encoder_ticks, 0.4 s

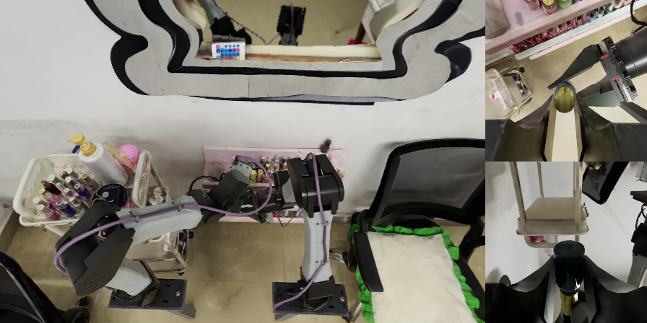R joints 11 126 45 6 -69 107, 276 -5 102, -8 94 -34, -100 -8 0, 27. L joints -47 87 46 -8 -17 -17, 274 -8 161, 64 -26 -72, -39 -92 -2, 20. Camera -97 -41 950, 55 1 -83, 3 -100 0
2171,3485,2565,2120,1259,3262,27,1511,3033,2567,1957,1852,1849,20

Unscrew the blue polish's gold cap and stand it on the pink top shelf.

2164,3483,2563,2122,1266,3265,0,1446,3122,2687,1788,1650,1536,0
